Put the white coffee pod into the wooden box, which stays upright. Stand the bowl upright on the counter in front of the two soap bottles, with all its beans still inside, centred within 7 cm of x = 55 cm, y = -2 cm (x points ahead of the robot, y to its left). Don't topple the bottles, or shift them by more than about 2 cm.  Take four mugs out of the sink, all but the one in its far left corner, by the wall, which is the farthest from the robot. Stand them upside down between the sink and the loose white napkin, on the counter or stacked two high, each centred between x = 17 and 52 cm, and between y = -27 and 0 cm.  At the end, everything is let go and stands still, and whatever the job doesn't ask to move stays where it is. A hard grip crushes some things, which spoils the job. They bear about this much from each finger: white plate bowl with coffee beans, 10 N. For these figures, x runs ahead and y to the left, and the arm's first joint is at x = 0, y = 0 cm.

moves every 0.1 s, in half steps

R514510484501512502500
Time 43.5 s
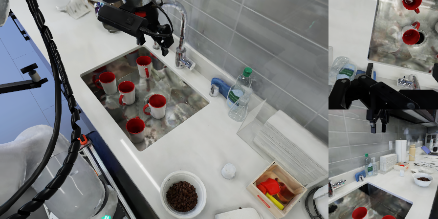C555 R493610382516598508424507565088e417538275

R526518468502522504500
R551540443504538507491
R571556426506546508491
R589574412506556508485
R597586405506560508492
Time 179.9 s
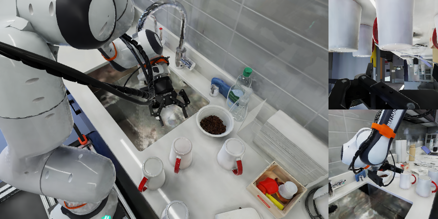C555 R510663348532543416594500535087e453546332

R495466491
R496476488
R496480488
R497484490
R497488495
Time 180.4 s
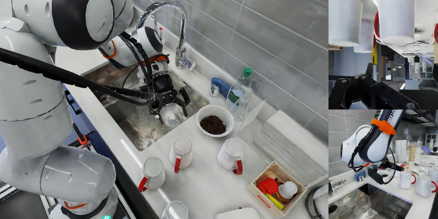C555 R510660347531542415594500534087e453545331

R498492496
R498496496
hold
R498502496
R498504496
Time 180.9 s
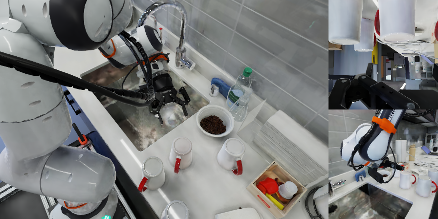C555 R509659347531542415594500534087e453544330

hold
hold
hold
hold
hold
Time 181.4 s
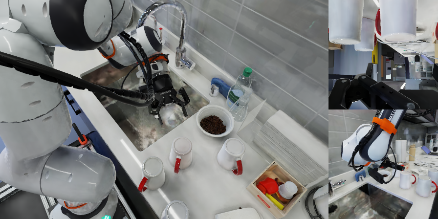C555 R509659346531541414594500534087e453544330

hold
hold
hold
hold
hold
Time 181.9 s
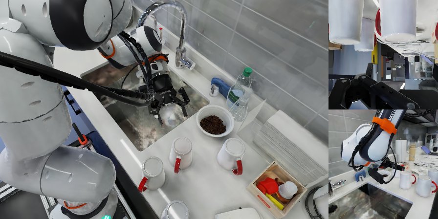C555 R509659346531542415594500535087e453544330

hold
hold
hold
hold
hold
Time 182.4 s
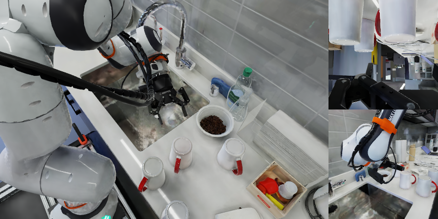C555 R509659347531542415594500535087e453544330

done
